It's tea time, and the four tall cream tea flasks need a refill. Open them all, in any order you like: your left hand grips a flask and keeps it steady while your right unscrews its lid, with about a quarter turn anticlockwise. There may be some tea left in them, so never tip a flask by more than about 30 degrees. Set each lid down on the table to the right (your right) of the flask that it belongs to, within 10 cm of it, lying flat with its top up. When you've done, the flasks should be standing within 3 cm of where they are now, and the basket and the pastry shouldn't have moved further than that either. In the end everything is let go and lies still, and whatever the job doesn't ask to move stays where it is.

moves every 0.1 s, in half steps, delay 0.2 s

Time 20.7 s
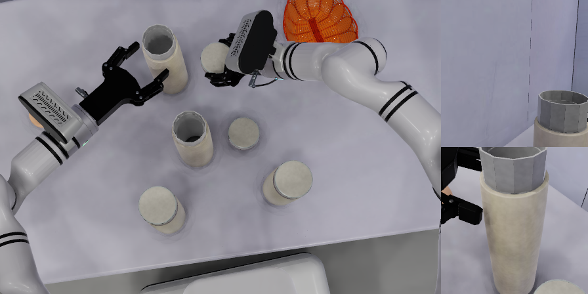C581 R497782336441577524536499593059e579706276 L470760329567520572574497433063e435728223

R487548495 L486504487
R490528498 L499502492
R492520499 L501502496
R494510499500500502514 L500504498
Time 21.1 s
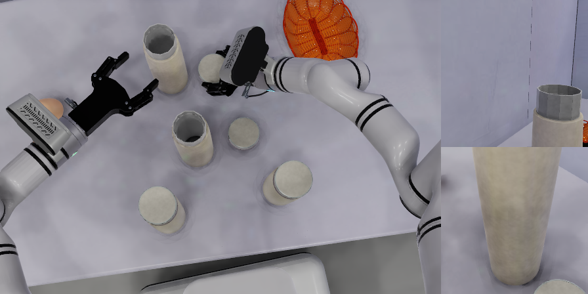C581 R496796336441577525539500592059e571712273 L466760326566521572574497433063e432728219

R496502499500500502505 L500506498
R496500499 L500504498
Le488496498
Le488496498
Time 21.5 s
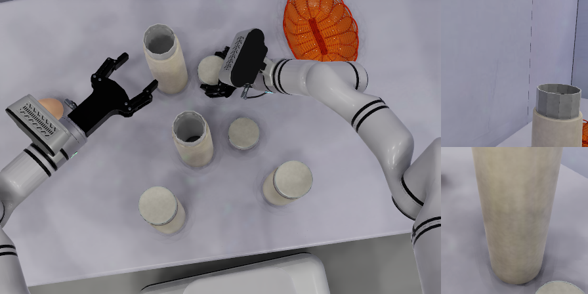C581 R495798336441577525539500592063e569712273 L466760326566521572574497433063e431728219

L496504499
L498504498
L500504498
L500504498
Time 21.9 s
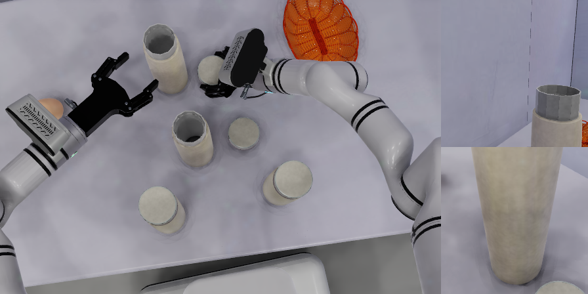C581 R495798336441577525539500592063e569712273 L466760326566521572574497433063e430728219

L500504498
L500504498
L500504498
L500504498
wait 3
R515480495 L495502483
R530460489 L490502468500504500500
R554440473501498496500 L482502444500506500500
R563426457499496492500 L475498428500506502500
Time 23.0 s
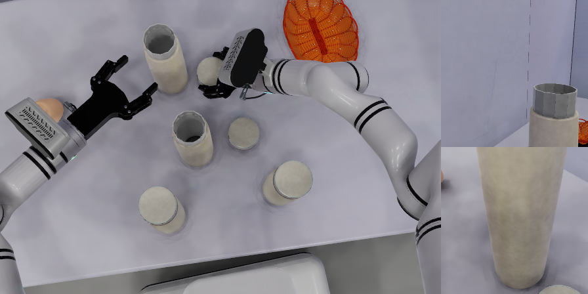C581 R495795334440576524539501592063e573712273 L466761323567521572574497432063e430728216

R555416435500490488500 L471500413498506502500
R545412423499488486500 L468502407498506502500
R532408414497488485500 L467502404498508502500
R530408416499488486500 L467500406498508502500
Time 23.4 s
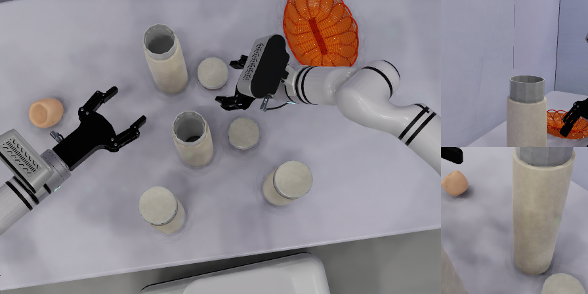C581 R503778323442578521535501594063e590706271 L461760308570522568570498429063e427728207

R518406416501488486500e522458512 L468498409500506502500
R508406414499488486500e502458525 L470498407500506500500
R488410412499488486500 L477500404498506500500
R474412412499488486500 L481498403498506502500
